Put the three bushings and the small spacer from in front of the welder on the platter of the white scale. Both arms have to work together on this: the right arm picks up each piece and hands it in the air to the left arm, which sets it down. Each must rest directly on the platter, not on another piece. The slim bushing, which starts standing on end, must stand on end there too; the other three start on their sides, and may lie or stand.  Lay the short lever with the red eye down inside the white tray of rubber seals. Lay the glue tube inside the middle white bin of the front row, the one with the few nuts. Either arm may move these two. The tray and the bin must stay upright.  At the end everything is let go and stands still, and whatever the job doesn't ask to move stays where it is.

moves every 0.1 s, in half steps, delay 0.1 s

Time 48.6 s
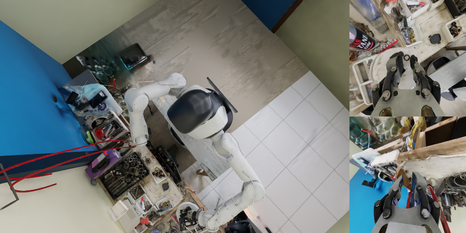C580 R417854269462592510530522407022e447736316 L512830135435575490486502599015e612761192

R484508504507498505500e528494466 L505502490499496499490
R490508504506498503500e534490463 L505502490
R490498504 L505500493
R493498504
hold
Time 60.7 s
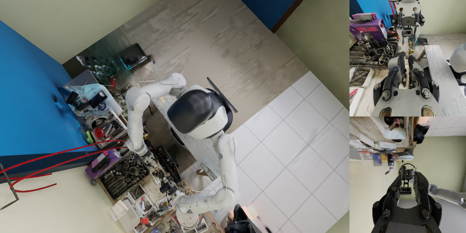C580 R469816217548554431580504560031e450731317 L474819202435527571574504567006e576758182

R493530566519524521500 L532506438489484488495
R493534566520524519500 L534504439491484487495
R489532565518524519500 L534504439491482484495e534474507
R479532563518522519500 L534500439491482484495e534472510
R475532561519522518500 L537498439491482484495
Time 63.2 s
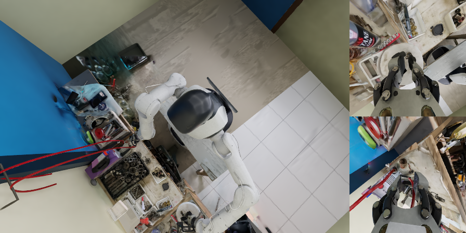C580 R416848263440578483580560492031e464727306 L515828131448586498494499600006e595742189

R484514501503504503500 L511514482497492494495e500510497
R483512502501504504500 L509512483499492496495
R487512504503504503500e480516502 L509510486499494496495
R487510504e479516506 L506508486499494496495
R490510501501502501500 L506508489499496496495
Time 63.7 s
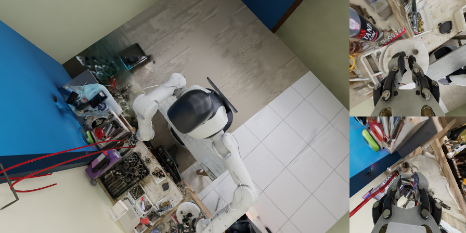C580 R412851263437576486577563490031e460731305 L517831127452588493488501599006e594742188

R490510501 L506508489499496496495
R489510502501502504500 L508508488499496496495
R491506502 L505504493
R499504501e488506505 L503502497
Re490502507
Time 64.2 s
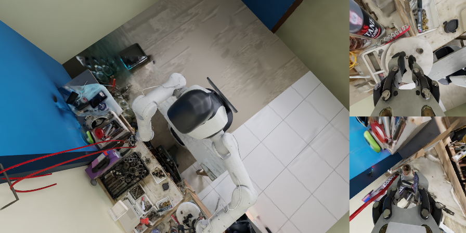C580 R409852263435575488576565490031e459733305 L518832124455589491485502599006e592742188

hold
hold
hold
R492512497500504497500 L500508500
R483520494500506497500 L500516500501498499495
R480520496500506500500 L500518500
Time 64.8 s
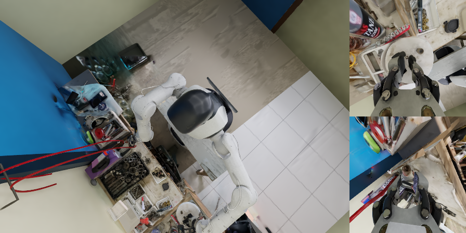C580 R408854262435575488576564489031e457735305 L518833124455589492485502599006e592743188

R490512501 L499508499
R491510502 L499506499
R490510501 L499506499
R487510501 L500510500
R489510500e486514505 L500508500
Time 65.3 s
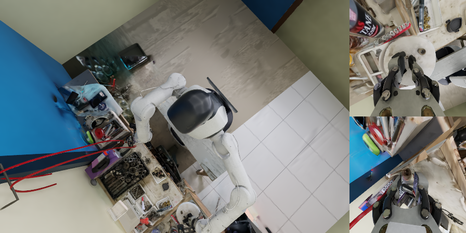C580 R406857262435575490576564487031e456738304 L519836124456589492484501599006e591743187

R489510500e484514506 L499508501
R492512500 L497508500
R494508500 L500506500
R497502503
hold
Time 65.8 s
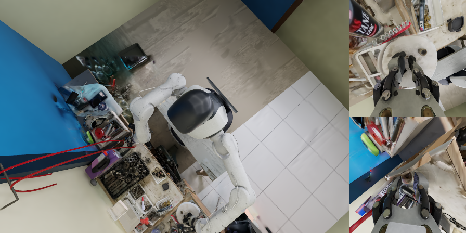C580 R404859261435575490576564487031e454741304 L518837124456589492484501599006e590744187

hold
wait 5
R499500501501502499481 L500500500499500499514
R499500501500502500481 L500500500499500499511
R500500500500502500484 L499500501500500500508
R500500500500500500484
